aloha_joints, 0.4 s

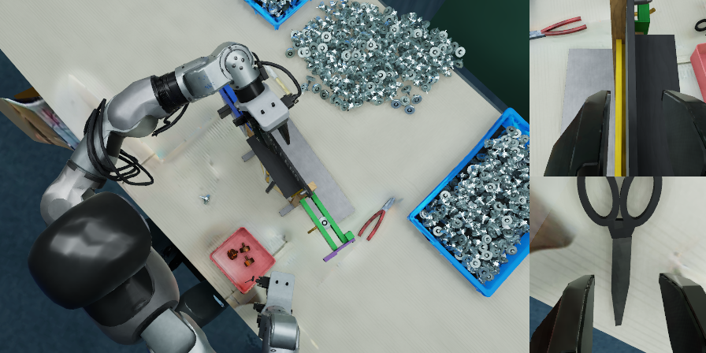R joints -6 -93 9 -37 91 69 -7, 121 -246 50, 2 1 -100, 56 -83 0, 30. L joints -113 34 -72 53 -51 21 -87, 344 -19 264, -14 -78 -61, -98 18 -1, 24. Camera 201 -133 1013, 11 12 -99, 72 -69 0
[-1.974, 0.601, -1.249, 0.925, -0.892, 0.363, -1.510, 0.29, -0.109, -1.617, 0.163, -0.652, 1.592, 1.207, -0.125, 0.36]

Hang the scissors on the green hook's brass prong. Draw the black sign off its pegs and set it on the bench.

[-1.974, 0.601, -1.249, 0.925, -0.892, 0.362, -1.510, 0.29, -0.141, -1.610, 0.184, -0.637, 1.611, 1.235, -0.143, 0.37]
